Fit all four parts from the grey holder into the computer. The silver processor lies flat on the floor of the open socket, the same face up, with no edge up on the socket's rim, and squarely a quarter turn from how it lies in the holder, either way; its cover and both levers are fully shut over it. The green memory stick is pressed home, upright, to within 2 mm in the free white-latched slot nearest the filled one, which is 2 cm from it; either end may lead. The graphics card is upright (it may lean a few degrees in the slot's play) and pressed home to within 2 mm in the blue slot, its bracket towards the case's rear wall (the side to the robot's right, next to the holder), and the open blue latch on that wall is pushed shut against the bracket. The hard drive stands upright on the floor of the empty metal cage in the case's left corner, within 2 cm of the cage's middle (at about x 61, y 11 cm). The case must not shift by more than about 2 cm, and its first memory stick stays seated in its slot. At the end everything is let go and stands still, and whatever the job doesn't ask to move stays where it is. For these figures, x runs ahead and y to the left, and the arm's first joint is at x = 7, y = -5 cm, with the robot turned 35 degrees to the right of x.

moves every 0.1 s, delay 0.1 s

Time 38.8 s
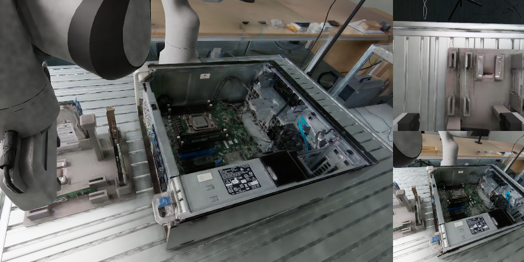C548 R452585296500600500459500591076e483464384

R498507499
R499508499
R498511499
R498510499
R498506500
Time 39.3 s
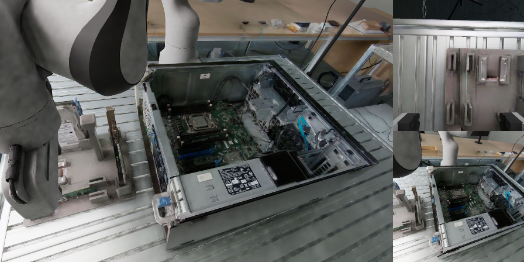C548 R451591295500600500459501591076e482466381

R499505500
R499507500
R498507499
R498504499
hold
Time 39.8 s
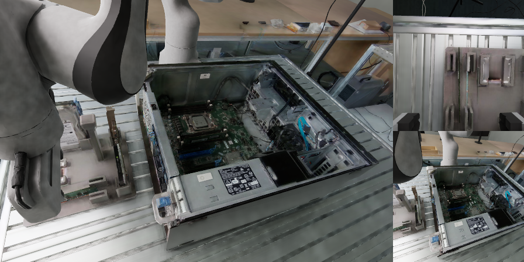C548 R451594295500600500459501591076e481468379

hold
hold
hold
R496513499501500500460
R493525497501500500460
R491532495500500500460
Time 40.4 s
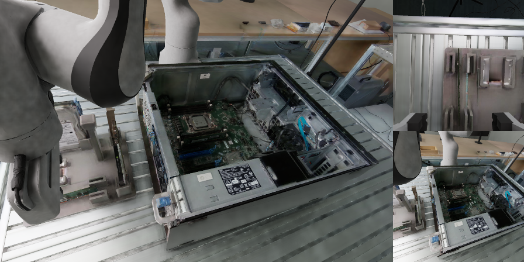C548 R450597295500600500459500591051e480469378

R493523496499500501476
R497514498
R499512499
R499514498
R498512498
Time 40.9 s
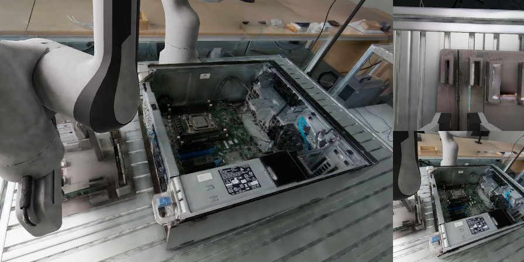C548 R448608294500600500459500591014e477475371

R499508498
R499507499
R499505499
R499505499
R500506500
